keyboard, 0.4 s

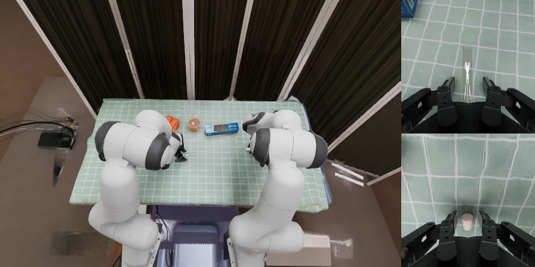R 329 1157 605, -25 97 -1, 5 0 -100, 36. L -69 1160 559, 49 87 7, 14 0 -99, 46. Camera 1181, 2 85 52, 100 -2 0

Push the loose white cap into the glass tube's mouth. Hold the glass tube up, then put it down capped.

R> w1
